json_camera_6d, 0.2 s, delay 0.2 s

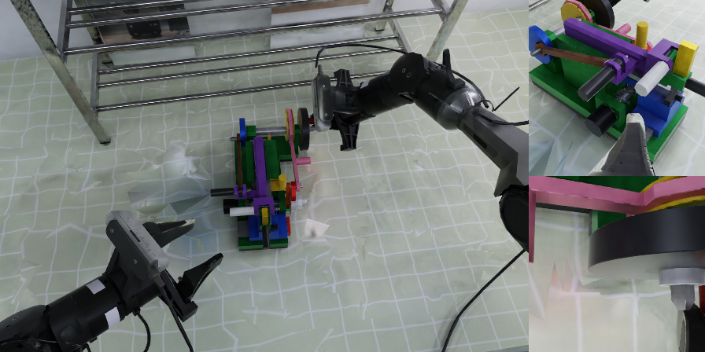R 102 -104 756, -52 14 84, -6 -99 13, 13. L -87 91 546, 69 -36 63, 66 66 -34, 59. Camera 676, 0 -48 -88
{"right": {"position": [0.102, -0.104, 0.756], "rotation": [-0.849, -0.014, -0.528, -0.062, -0.990, 0.126], "gripper": 0.013}, "left": {"position": [-0.087, 0.091, 0.546], "rotation": [0.294, -0.653, -0.698, 0.664, 0.665, -0.342], "gripper": 0.059}}

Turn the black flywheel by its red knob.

{"right": {"position": [0.103, -0.086, 0.762], "rotation": [-0.848, -0.010, -0.530, -0.067, -0.990, 0.125], "gripper": 0.010}, "left": {"position": [-0.087, 0.091, 0.546], "rotation": [0.294, -0.653, -0.698, 0.664, 0.665, -0.342], "gripper": 0.060}}
